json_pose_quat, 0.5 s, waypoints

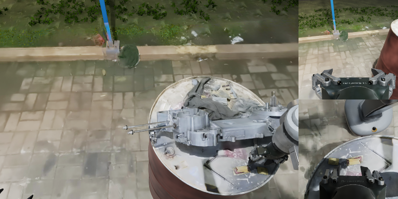R 243 -339 106, 0 0 -100, 28 96 0, 53. L 303 463 140, 74 -31 -59, -38 -93 2, 102. Camera 82 87 834, 57 -12 -81, -20 -98 0
{"right": {"position": [0.243, -0.339, 0.106], "rotation": [0.000, -0.141, -0.990, -0.002], "gripper": 0.053}, "left": {"position": [0.303, 0.463, 0.140], "rotation": [0.095, 0.876, -0.166, 0.443], "gripper": 0.102}}

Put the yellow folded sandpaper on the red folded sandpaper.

{"done": true}
